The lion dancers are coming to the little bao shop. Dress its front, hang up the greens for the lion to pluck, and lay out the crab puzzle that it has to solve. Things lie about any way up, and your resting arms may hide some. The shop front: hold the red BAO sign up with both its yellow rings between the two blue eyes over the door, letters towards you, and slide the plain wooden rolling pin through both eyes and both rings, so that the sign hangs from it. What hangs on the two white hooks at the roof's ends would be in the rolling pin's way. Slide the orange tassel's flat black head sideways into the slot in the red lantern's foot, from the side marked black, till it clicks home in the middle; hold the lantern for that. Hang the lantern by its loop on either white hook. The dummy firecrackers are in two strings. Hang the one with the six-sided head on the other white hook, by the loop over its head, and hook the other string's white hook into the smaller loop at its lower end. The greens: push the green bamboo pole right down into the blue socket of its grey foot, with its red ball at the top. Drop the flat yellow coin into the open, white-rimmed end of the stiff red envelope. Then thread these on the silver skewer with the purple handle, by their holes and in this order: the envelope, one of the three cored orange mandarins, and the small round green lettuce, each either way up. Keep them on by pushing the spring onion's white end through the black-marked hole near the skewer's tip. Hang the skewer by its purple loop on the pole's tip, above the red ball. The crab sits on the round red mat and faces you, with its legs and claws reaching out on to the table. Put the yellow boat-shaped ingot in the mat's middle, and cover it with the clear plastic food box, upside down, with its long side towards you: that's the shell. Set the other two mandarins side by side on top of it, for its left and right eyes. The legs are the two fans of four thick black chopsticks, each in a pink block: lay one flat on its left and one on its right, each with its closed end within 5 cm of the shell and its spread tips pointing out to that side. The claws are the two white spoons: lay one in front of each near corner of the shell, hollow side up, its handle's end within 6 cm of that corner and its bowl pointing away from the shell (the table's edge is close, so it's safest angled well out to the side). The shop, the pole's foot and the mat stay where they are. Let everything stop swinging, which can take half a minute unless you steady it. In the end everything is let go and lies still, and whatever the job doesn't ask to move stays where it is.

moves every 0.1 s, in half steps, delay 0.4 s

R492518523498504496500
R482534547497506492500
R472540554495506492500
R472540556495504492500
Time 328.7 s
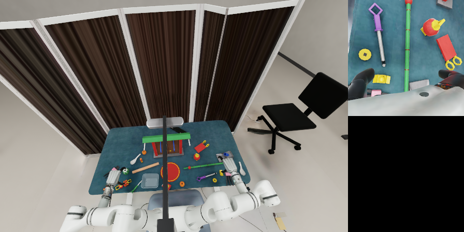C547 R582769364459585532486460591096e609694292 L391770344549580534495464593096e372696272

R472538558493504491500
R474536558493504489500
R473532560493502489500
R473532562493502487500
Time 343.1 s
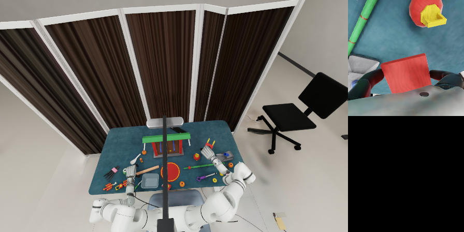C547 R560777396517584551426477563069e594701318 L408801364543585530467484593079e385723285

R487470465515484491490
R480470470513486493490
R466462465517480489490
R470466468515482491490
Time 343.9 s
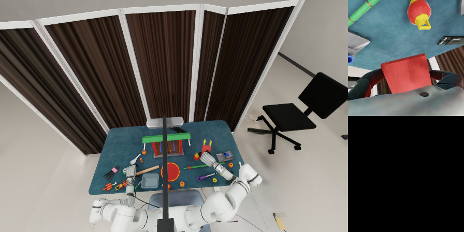C547 R554764383512568573410477536069e598696314 L408801364543585530467484593079e385723285

R438468477513484491490
R435470479511484491490
R455478485506490494490
R453478488506490494490 L496470494502508506500
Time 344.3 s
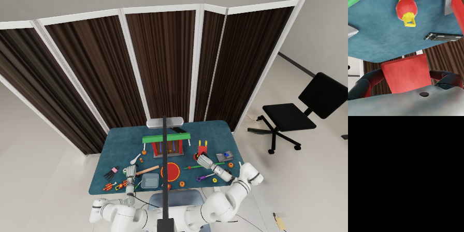C547 R545756378508558581405480524069e598692315 L408801364543585530467484593079e385723285

R441478488509488493490 L493442489503516512500
R429474487511486493490 L483428489505518514500
R451484488506492494490 L485452491503512510500
R451486490504492496490 L489456489503514512500
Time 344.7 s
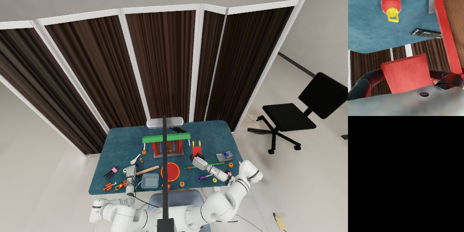C547 R534751375504552585402485513069e597689317 L408801364543585530469483593079e384722284

R439484489504490494490 L493446487503518512500
R427480488507488492490 L489436489503520514500
R449486490504490494490 L491456491501512510500
R447490490502492496490 L495458492503514510500
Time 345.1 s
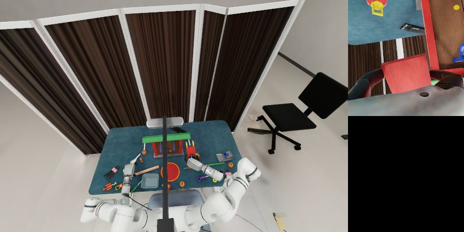C547 R522747373500546589401490505069e594687320 L407788362539588527482479596079e378710283

R436490491504490494490 L499450490505518512500
R423488486504488494490 L497442492505520516500
R446492492502492496490 L498460494503514510500
R445498490500492498490 L500462494503514510500
